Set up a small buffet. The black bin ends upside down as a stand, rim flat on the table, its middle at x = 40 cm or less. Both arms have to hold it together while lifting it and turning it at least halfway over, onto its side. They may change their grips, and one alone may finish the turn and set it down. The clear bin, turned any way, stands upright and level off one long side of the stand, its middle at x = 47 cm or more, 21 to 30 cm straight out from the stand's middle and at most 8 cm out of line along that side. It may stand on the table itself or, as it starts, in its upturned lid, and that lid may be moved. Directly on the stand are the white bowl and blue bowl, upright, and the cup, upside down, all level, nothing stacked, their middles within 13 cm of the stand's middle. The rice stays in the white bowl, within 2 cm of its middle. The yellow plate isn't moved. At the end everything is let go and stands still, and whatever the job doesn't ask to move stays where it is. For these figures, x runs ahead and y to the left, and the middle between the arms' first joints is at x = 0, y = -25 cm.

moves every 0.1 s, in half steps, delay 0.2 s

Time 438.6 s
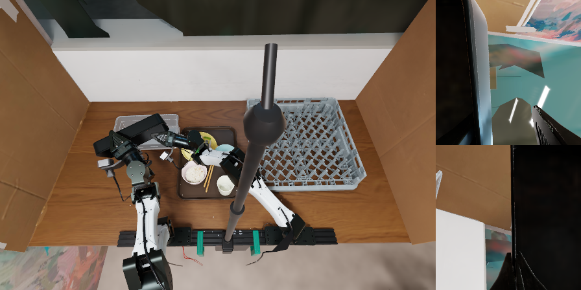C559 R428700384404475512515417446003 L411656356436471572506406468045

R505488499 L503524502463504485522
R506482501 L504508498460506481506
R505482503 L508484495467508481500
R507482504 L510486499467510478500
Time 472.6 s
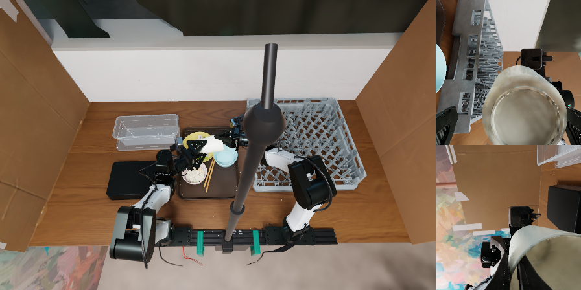C559 R498685371400501508501600497008 L488694365576510564508400505090

L502482508
L500482507
L500482507
L501484505
L501484505
L501484505
L501484505
L500484507
L501486505
L501490503
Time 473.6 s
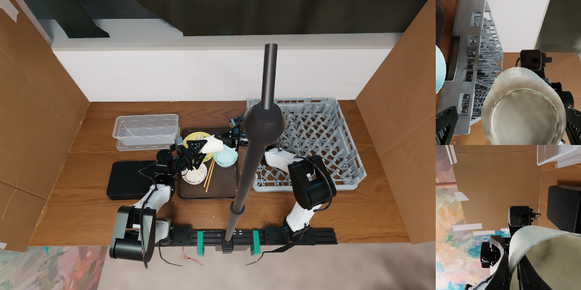C559 R498685371400501508501600497008 L488694365576509565508400505090

L501494503
L501494503
L501494503
L501494503
L501494503
L501496503
hold
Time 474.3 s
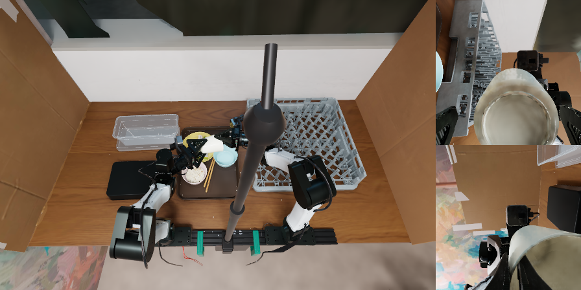C559 R498685371400501508501600497008 L488692366576508565508400503090

hold
hold
L500500500500500500460
L500498500500500500460
L500498500500500500460
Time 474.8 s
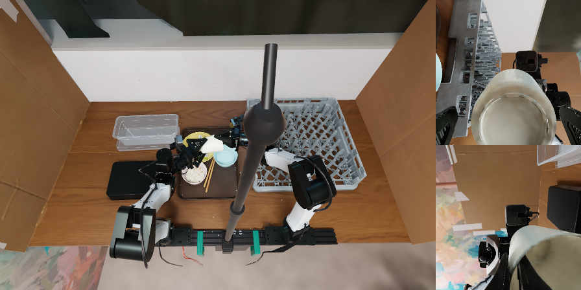C559 R498685371400501508501600497008 L488692366576508565508400503080

L501502498500500500460
L501502498500500500460
L501502498500500500460
hold
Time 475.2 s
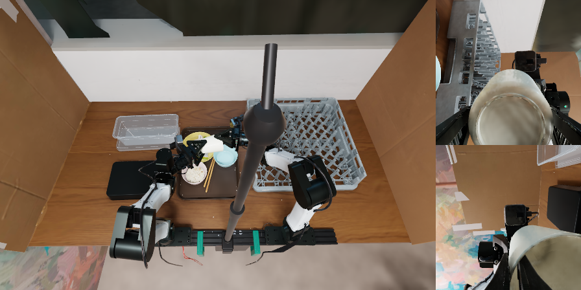C559 R498685371400501508501600497008 L488692366576508565508400502064

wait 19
R500500500500500500526
R501500498500500500526
R500500500500500500518
hold
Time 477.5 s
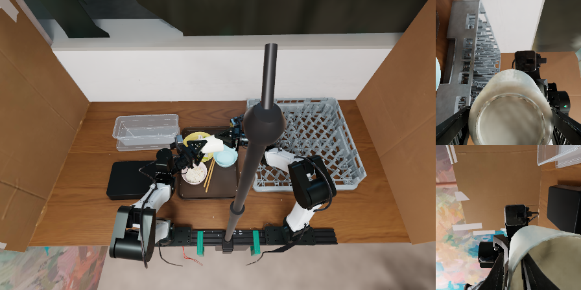C559 R498685371400501508501600497024 L488692366576508565508400502064

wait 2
R525502505 L471498494
R549504511 L444496488
R566506511509506493500 L427500478496500511490
R567510500513508487500 L430498468496506523490
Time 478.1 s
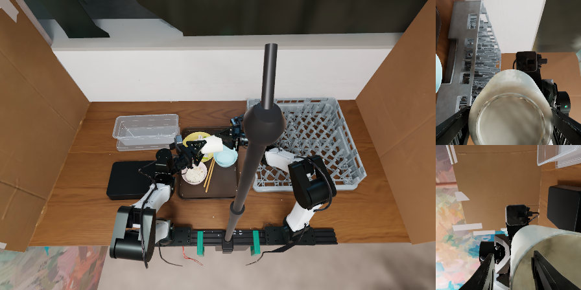C559 R499684372400501509501600497033 L486692366575508566508400504064

R559506483526512480500 L434488466503510534490
R555504477540514475500 L434464475516514544490
R554508476547518472500 L432458478522516553490
R556514484550522467500 L431462483526518557490
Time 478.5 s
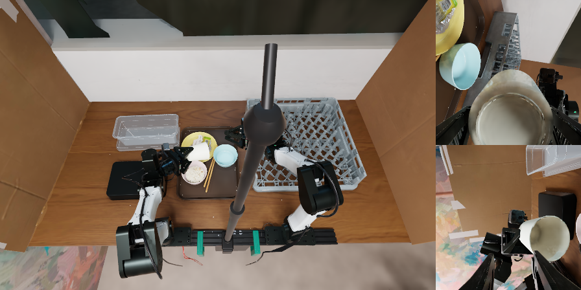C559 R509685372401508515508600496033 L472700361570529565516405526064

R556520491548526466500 L427468487527518560490
R559522495549526464500 L422478491524518561490
R559526495545528464500 L416490492516514563490
R560528496541528462500 L412496492512512565490
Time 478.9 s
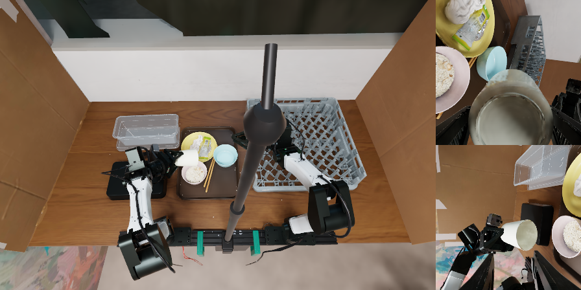C559 R517685368405519526523596513033 L461700355564548560537412530064

R561528494538528462500 L409498493508510565490
R563530495538528462500 L406502491503510562490
R563532495537530461500 L403506487498508562490
R561534494532530461500 L402508484494506561490
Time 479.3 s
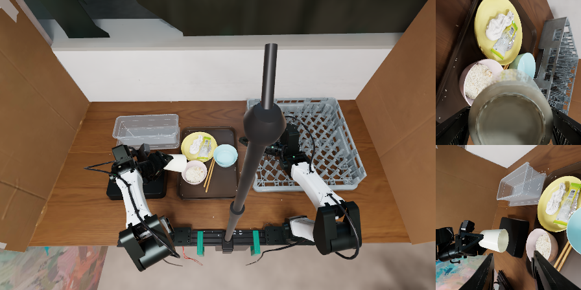C559 R525685366414527543541587528033 L449701351551565557561426530064

R564534494531530460500 L403508480492504560490
R566534495531530460500 L403508480490504559490
R568536496531530460500 L402510477487502557490
R566538495528532461500 L401510474485502556490
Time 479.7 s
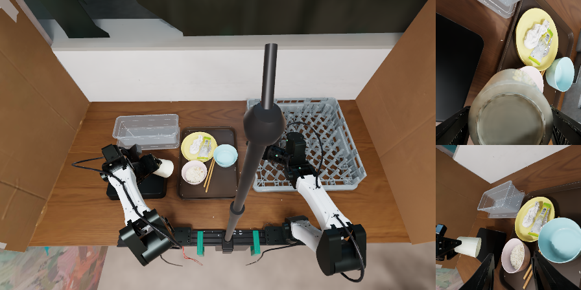C559 R532686364425530559558572537033 L435704348531579553579448531064

R567538493528532461500 L400508473485500556490
R569538494528532461500 L399506475485500556490
R569536494526532460500 L407510477486500552490
R569536494526532460500 L415516475484498546490
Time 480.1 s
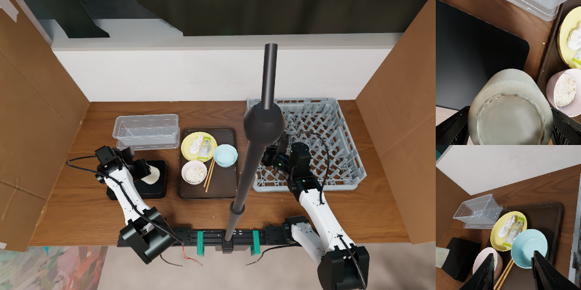C559 R540687362439529573574554540033 L422707344509588546590473534064

R569534494528532461500 L434532475485498537490
R570534492526534460500 L451546473484498528490
R570534492525534461500 L469554477488498516490
R567534493522532462500 L479550485492498509490
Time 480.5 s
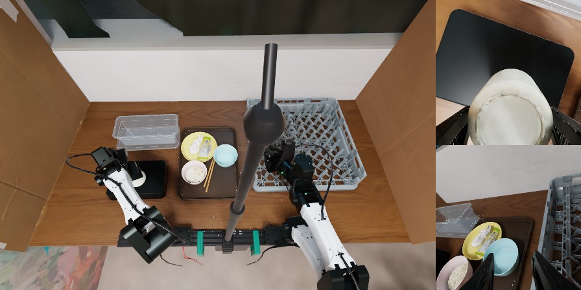C559 R549688360454524586587534537033 L411711342488590542594496535064

R553534497513526470500 L488540486492498505490
R548534498511524474500 L492532490
R545532499510522476500 L492524493
R541534497509520477500 L494524494
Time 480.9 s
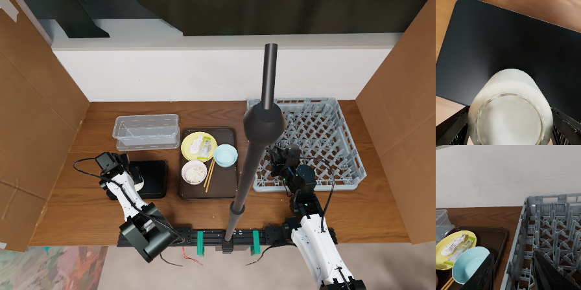C559 R556688358468515594594516529033 L408718341483590539594503535064

R536532498505516480500 L497520494
R532532498503514483500 L496514495
R530530497505514484500 L496512495
R530530497505514484500 L495510497
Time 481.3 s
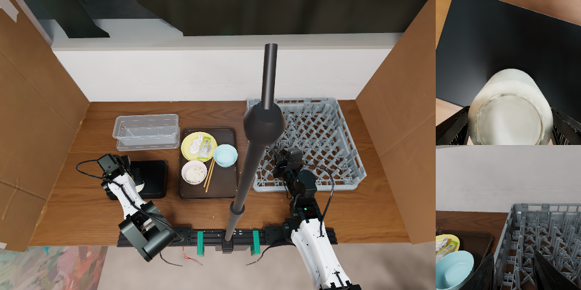C559 R560689357477510597597506523033 L408721340482590539594504535064

R524530498501512487500 L496510495
R523532500498512487500 L496506495
R522530499500510488500 L496504495
R519530500498510492500 L496504495
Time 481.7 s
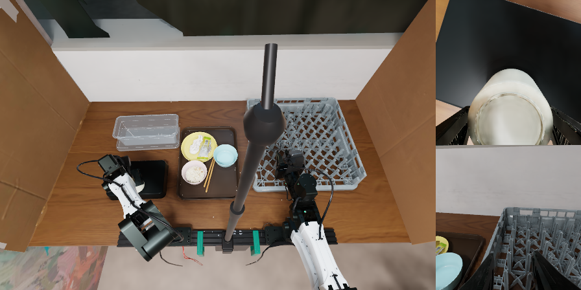C559 R563689357481506598598499519033 L408722340482590539594504535064

R513530501495508492500 L496504495
R511528502494506494500 L496504495
R509528501495504497500 L495504497
R506528501495504497500 L495504497
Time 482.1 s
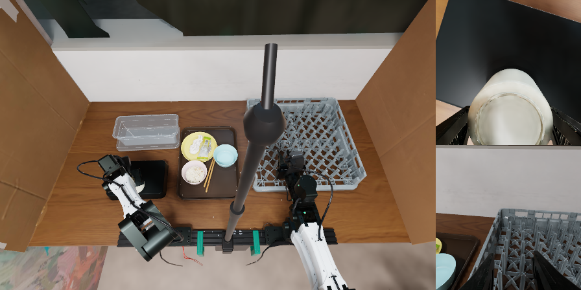C559 R565690357484505599599496516033 L408722340482591538594504535064

R506528501495504497500 L495504497
R506528501493504496500 L496504495
R506530501493504496500 L498502496
R506530501493504496500 L498504496
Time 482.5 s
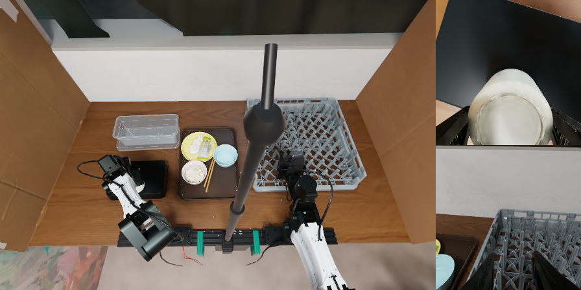C559 R565689357484504599599496516033 L408722340482591539594504535064

R506530501493504496500 L497502498
R506530501492502498500 L498504496
R506530501492502498500 L497504498
R504530500492502498500 L498504496
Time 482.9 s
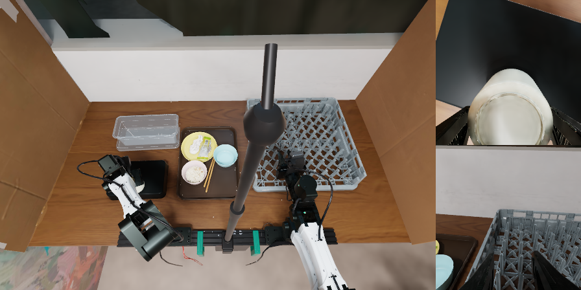C559 R565689357485504599599496515033 L408722340482591539594504535064

R504530500492502498500 L498502496
R504530500493502496500 L498504496
R504530500492502498500 L498504496
R504530500492502498500 L498504496
R504530500492502498500 L498504496
R504528500494502499500 L498504496
R504528500494502499500 L498502496
R504526500495502497500 L498504496
R504522500 L497502498
R504522500 L499502497
R504520500
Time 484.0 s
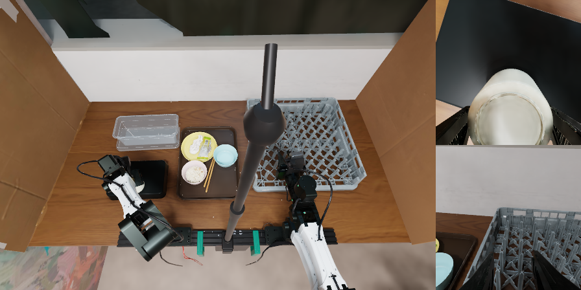C559 R565690357485505599599496515033 L408722340482590539593504535064

R504520500
R504518500
R504518500
R504514500
R504512500
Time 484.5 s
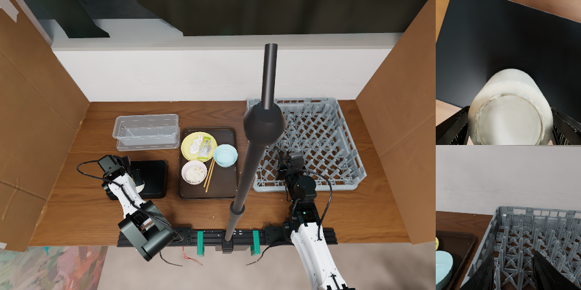C559 R565691357485506599599495515033 L408722340482590539593504535064

R504512500
R504510500
R504510500
R502508501
R502506501
R502506501
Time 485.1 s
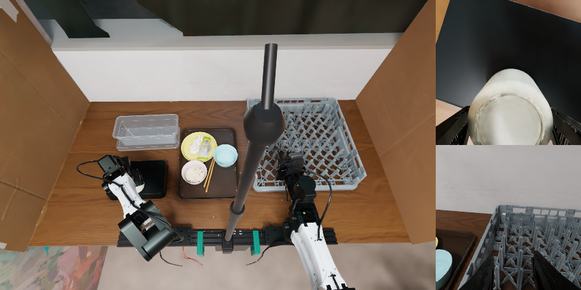C559 R565692357485507599599495515033 L408722340482590539593504536064

R502506501 L500502500500500500528
R502506501 L500502500500500500528
R502506501 L500502500500500500523
R502506501 L499496502
R502506501 L498494503
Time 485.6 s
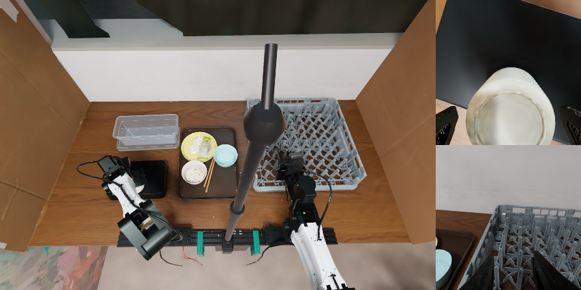C559 R565692357485507599599495515033 L408723340482591538593503536090

R500504500 L498494503
L500458504
L500424504
L498392515507500504500
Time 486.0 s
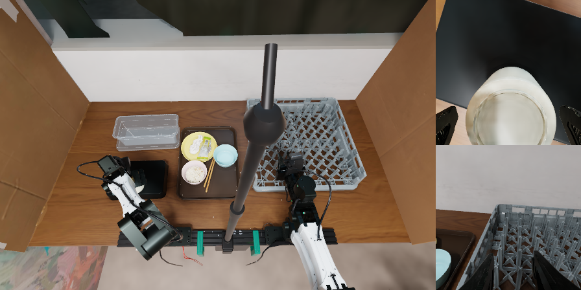C559 R565693357486507599599495515033 L408724339483592536593503535090

L496376530513500510500
L527408537509502505500
L553442543504500500500
L563466542504498498500
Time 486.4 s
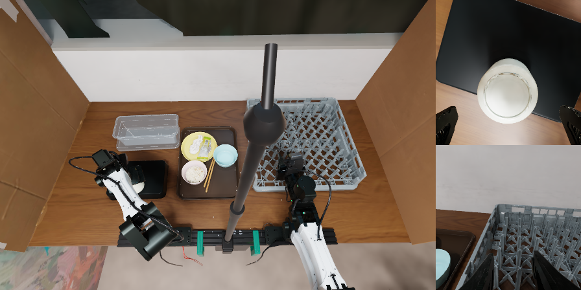C559 R566693357486507599599495514033 L410713338486593533594502535090

L566474541502492497500
L568478542500490496500
L571482544500490493500
L545482534503488495500
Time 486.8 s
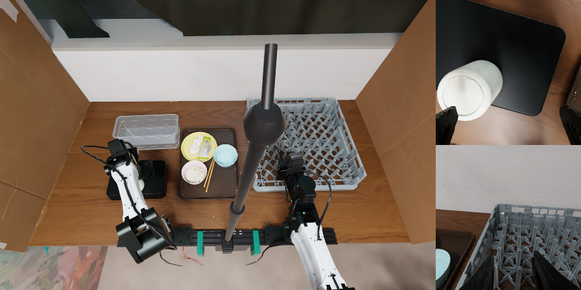C559 R566693357486507599599495514033 L422711344490595530595500530090

L547482535503488495500
L558482539501490494500
L576486545498492492500
L551484535501490494500
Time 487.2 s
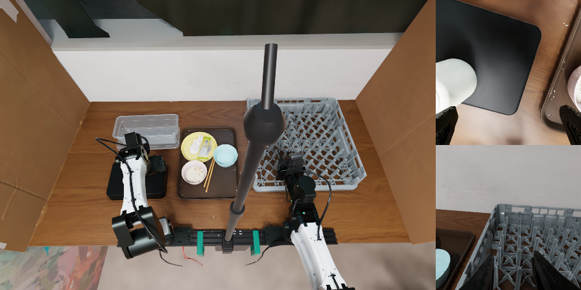C559 R566693357486507599599495514033 L431712348494596526595498531090

L551482535501490494500
L561482538501490494500
L580486545501494491500
L557486534502492492500
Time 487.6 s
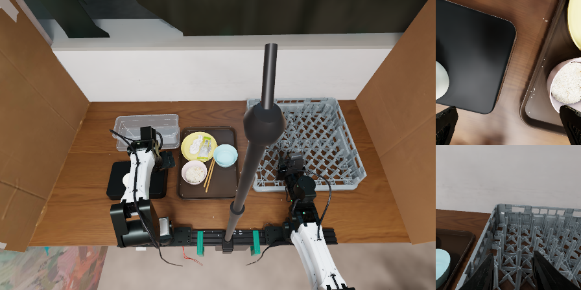C559 R566693357486507599599495514033 L441713352498598522595495531090

L557484534501490491500
L568484538499492490500
L586488546498494487500
L564488533502494489500
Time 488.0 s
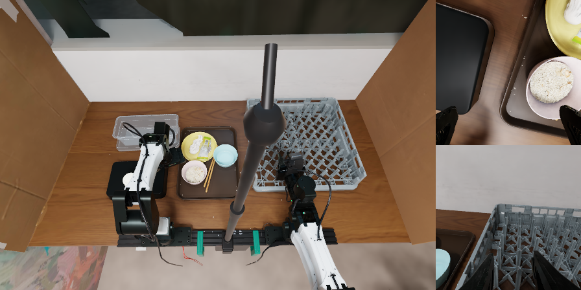C559 R566693357486507599599495514033 L451714356500598518594494532090

L566486534500492488500
L577486539499494486500
L595488544499496483500
L572488528499496486500
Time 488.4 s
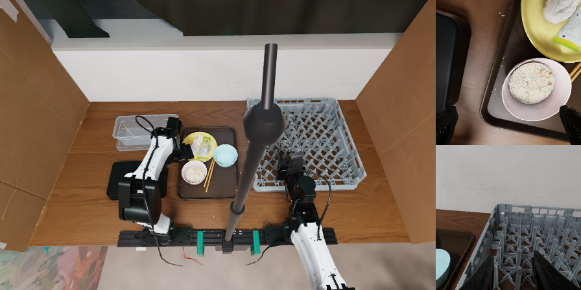C559 R566693357486507599599495514033 L460716361502599514594493533090

L573486529499494486500
L582486534497494485500
L597492541496496484500
L576490529497496485500
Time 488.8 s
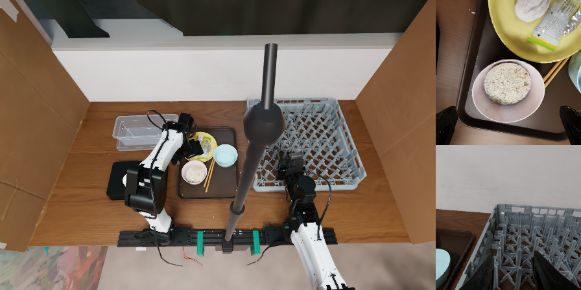C559 R566693357486507599599495514033 L470717365507599511594490534090

L574496525498496487500
L575496523500496488500
L581502524500498488500
L568498519500496488500
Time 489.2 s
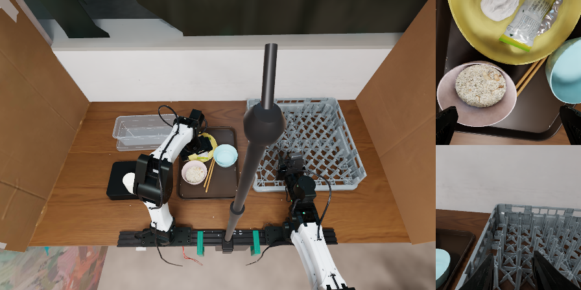C559 R566693357486507599599495514033 L480719370511599507593487534090

L558498520502496489500
L552496519503496490500
L550498518505498491500
L547496514505498491500
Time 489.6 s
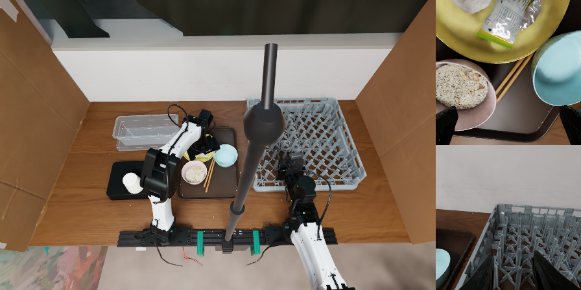C559 R566693357486507599599495514033 L487722371512599504593487535090

L543494514504498493500
L539492513504498493500
L539492513506498494500
L539492513507498492500
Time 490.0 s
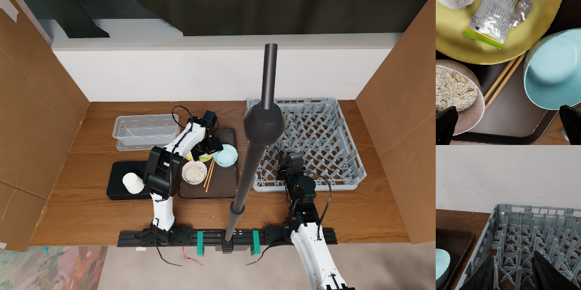C559 R566693357486507599599495514033 L491724372513599504593486535090

L537492512506498494500
L531492511503498495500
L526490511503498495500
L523486511506498494500
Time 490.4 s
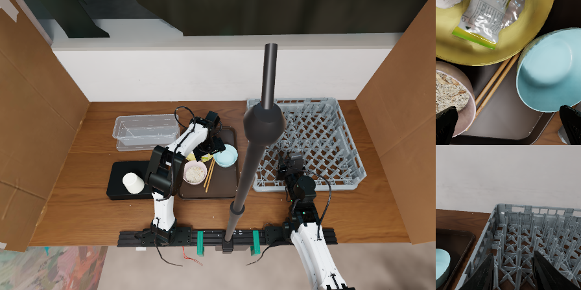C559 R566693357486507599599495514033 L493726372513599505593486535090

L523482511506500494500
L523482511506500494500
L524482510506500494500
L524482510506500494500
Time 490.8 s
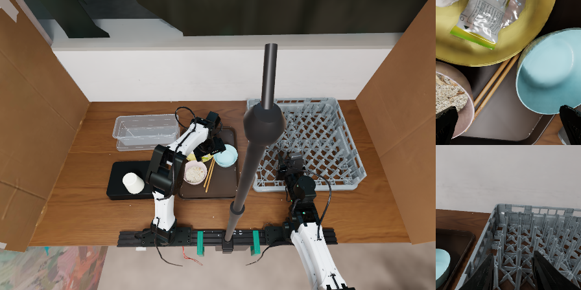C559 R566693357486507599599495514033 L494726372513599505592486536090

L523482509506500494500
L523482509506500494500
L523482509506500494500
L523482509506500494500
L523482509506500494500
L520482509506500494500
L514486508
L507490504
L505492503
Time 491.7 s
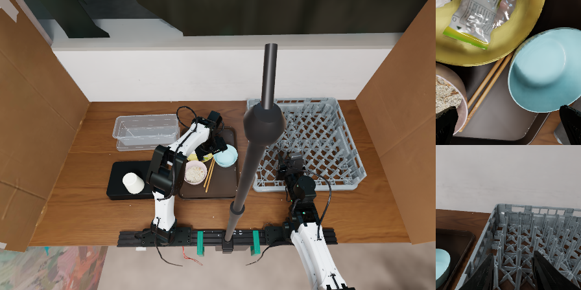C559 R566693357486507599599495514033 L496725373514599506592484535090

L505492503
L505494503
L503494502
L502496501
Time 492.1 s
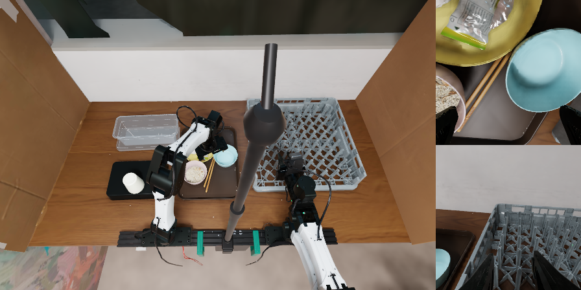C559 R566693357486507599599495514033 L496725373515599507592483535090

hold
hold
L503516499500496500460
L504536500500494500460
L502554492497492501464
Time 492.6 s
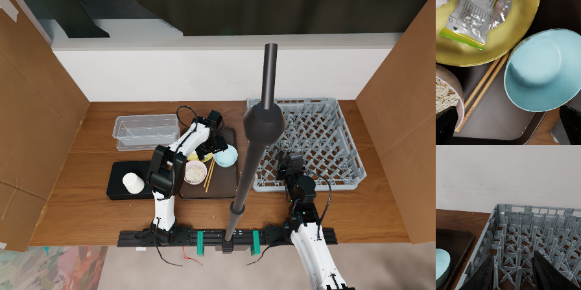C559 R566693357486507599599495514033 L497724374516598508592482535080

L493572480490492506483
L491564476487492506491
L490562478489494507500
L491556481490494506500
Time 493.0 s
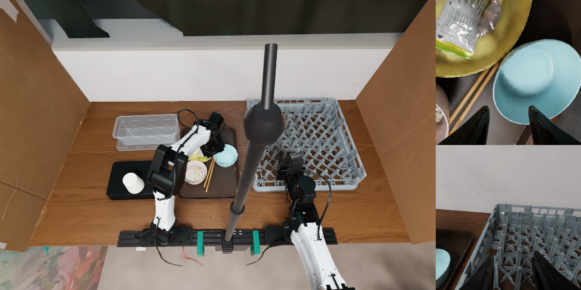C559 R566693357486507599599495514033 L499728376518598512590479538035

L489556479490494506500
L487552478489496507500
L488548477489496507500
L487546478491496507500
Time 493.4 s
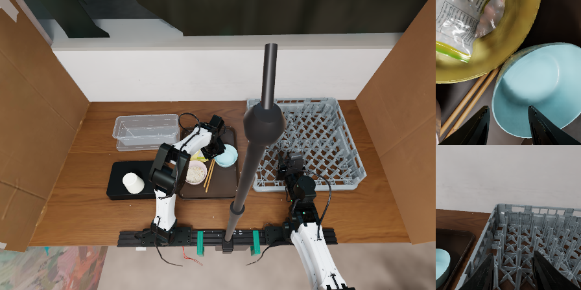C559 R566693357486507599599495514033 L499733376518598512589478540034

L487548478491496507500
L485546477490496508500
L487542478490498508500
L487540478490498508500
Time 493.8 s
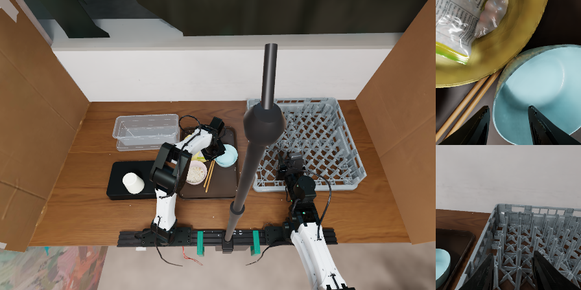C559 R566693357486507599599495514033 L500736376518598512588478542034

L487536478491498507500
L484534479491498507500
L484532479491500507500
L484530479491500507500
